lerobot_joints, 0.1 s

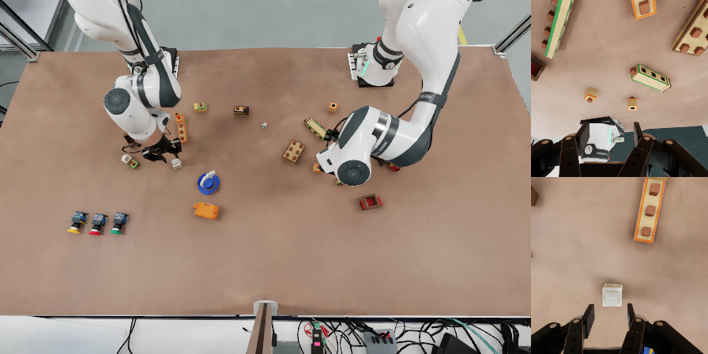R joints 67 13 -44 -143 21 153 162, 442 -365 74, 1 0 -100, -40 92 -1, 46. L joints -27 31 -1 -93 -6 80 -9, 401 289 177, -68 21 -70, -30 -95 0, 60. Camera 826 28 928, -33 -2 -94, 0 100 -2
{"right_j1.pos": 66.7, "right_j2.pos": 13.3, "right_j3.pos": -43.9, "right_j4.pos": -143.1, "right_j5.pos": 21.0, "right_j6.pos": 153.0, "right_j7.pos": 162.4, "right_grip.pos": 52, "left_j1.pos": -27.2, "left_j2.pos": 31.1, "left_j3.pos": -1.2, "left_j4.pos": -93.5, "left_j5.pos": -5.5, "left_j6.pos": 79.7, "left_j7.pos": -8.6, "left_grip.pos": 68}

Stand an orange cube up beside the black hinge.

{"right_j1.pos": 66.7, "right_j2.pos": 13.3, "right_j3.pos": -43.9, "right_j4.pos": -143.1, "right_j5.pos": 21.0, "right_j6.pos": 153.0, "right_j7.pos": 162.4, "right_grip.pos": 51, "left_j1.pos": -28.6, "left_j2.pos": 26.8, "left_j3.pos": -1.4, "left_j4.pos": -104.8, "left_j5.pos": -6.9, "left_j6.pos": 87.6, "left_j7.pos": -9.3, "left_grip.pos": 60}
